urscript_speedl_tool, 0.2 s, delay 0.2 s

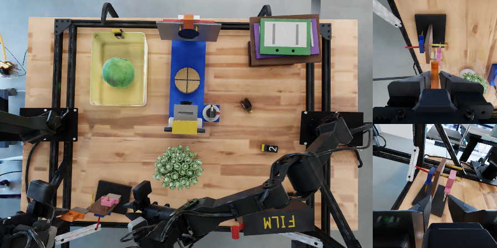R -182 605 -236, -88 48 -3, -14 -19 97, 24. L -311 496 -209, 31 94 -12, 21 5 98, 12. Camera 737, -2 100 3, 100 2 0

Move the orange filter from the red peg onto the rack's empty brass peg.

speedl(in_tool([0.000, 0.000, 0.000, 0.00, 0.00, 0.00]), a=5) # right
rq_move(177) # right
speedl(in_tool([0.016, 0.044, 0.034, -0.11, 0.03, 0.01]), a=5) # left
rq_move(255) # left
